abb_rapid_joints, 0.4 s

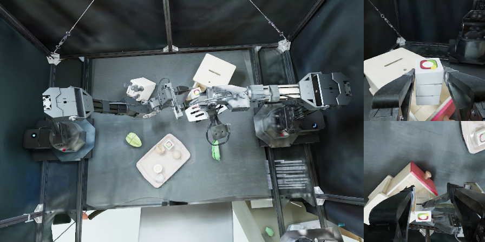R joints -3 -3 6 0 86 -108, 23 -120 220, 1 -1 -100, -28 96 -2, 44. L joints 11 24 28 -7 -53 4, 128 -96 166, 27 -96 0, -96 -27 1, 37. Camera -197 -21 1030, 24 -1 -97, -7 -100 0
T_ROB_R: MoveAbsJ [-3.1,-2.7,5.7,-0.4,86.5,-108.0], vmax, fine, tool0;
T_ROB_R: g_MoveTo 43.8;
T_ROB_L: MoveAbsJ [10.9,24.1,27.9,-7.3,-52.7,4.3], vmax, fine, tool0;
T_ROB_L: g_MoveTo 36.5;

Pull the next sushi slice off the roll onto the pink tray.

T_ROB_R: MoveAbsJ [-18.6,4.0,-0.2,-0.1,85.5,-123.6], vmax, fine, tool0;
T_ROB_R: g_MoveTo 55.6;
T_ROB_L: g_MoveTo 19.9;
